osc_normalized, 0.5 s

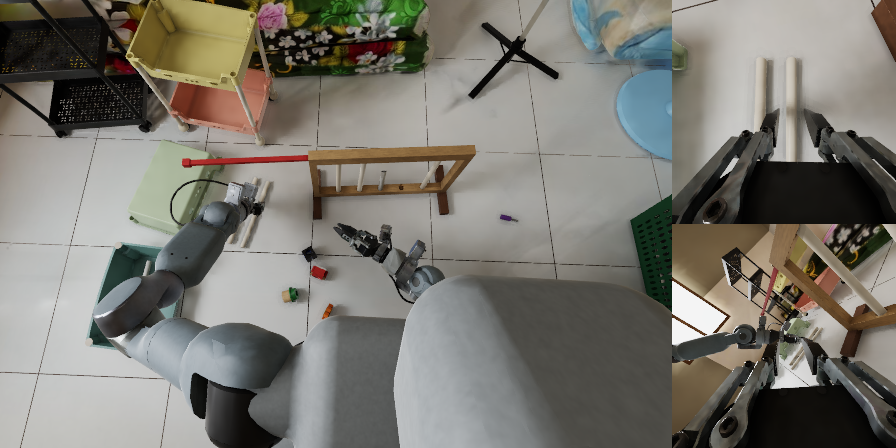R 356 120 184, 49 87 0, 57 -31 -76, 33. L 475 401 25, 48 -12 -87, -24 -97 0, 34. Camera 75 114 1201, 28 1 -96, 6 -100 0

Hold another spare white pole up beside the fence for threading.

[0.000, 0.000, 0.000, 0.000, 0.000, 0.000, 0.34, 0.015, -0.001, -0.076, 0.000, 0.000, 0.000, 0.33]
